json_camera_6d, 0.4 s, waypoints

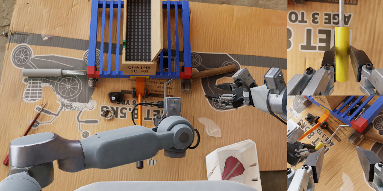R 213 -12 1070, -65 -11 76, 66 -58 48, 50. L 77 75 1195, -3 -8 100, 100 2 3, 20. Camera 1219, 0 -25 -97
{"right": {"position": [0.213, -0.012, 1.070], "rotation": [-0.391, -0.805, -0.446, 0.656, -0.584, 0.479], "gripper": 0.050}, "left": {"position": [0.077, 0.075, 1.195], "rotation": [0.023, -0.996, -0.082, 0.999, 0.021, 0.027], "gripper": 0.020}}

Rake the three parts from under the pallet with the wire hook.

{"right": {"position": [0.213, -0.012, 1.070], "rotation": [-0.391, -0.805, -0.446, 0.656, -0.583, 0.479], "gripper": 0.050}, "left": {"position": [0.077, 0.024, 1.199], "rotation": [0.015, -0.999, -0.041, 1.000, 0.014, 0.028], "gripper": 0.000}}
